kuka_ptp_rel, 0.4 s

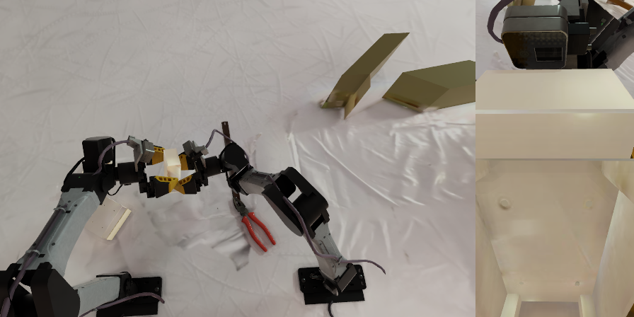R joints 41 133 76 73 -64 35, 301 145 176, -27 96 13, 89 29 -35, 67. L joints -2 84 57 -26 69 31, 313 148 212, 19 -94 -29, -89 -29 34, 93. Camera 42 -28 886, 39 -2 -92, -6 -100 0

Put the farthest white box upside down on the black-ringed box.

R: PTP_REL {A1 0.00, A2 0.00, A3 0.00, A4 0.03, A5 -0.05, A6 -0.01}
R: GRIP(46.6)
L: PTP_REL {A1 -0.05, A2 0.23, A3 -0.03, A4 0.35, A5 -0.22, A6 -0.13}
L: GRIP(52.9)
